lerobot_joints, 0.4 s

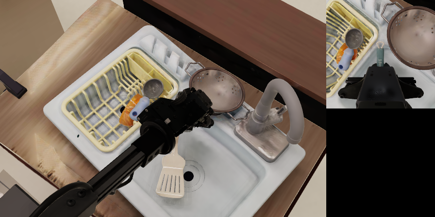R joints -4 5 19 19 56 -42, 332 15 95, 19 22 -96, 48 -87 -10, 12. Camera 82 -127 746, 36 25 -90, 57 -82 0
{"j1.pos": -3.5, "j2.pos": 4.6, "j3.pos": 18.8, "j4.pos": 19.2, "j5.pos": 56.4, "j6.pos": -42.0, "grip.pos": 22}

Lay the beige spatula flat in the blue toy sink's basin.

{"j1.pos": -4.5, "j2.pos": 6.4, "j3.pos": 18.9, "j4.pos": 10.7, "j5.pos": 60.9, "j6.pos": -51.7, "grip.pos": 0}
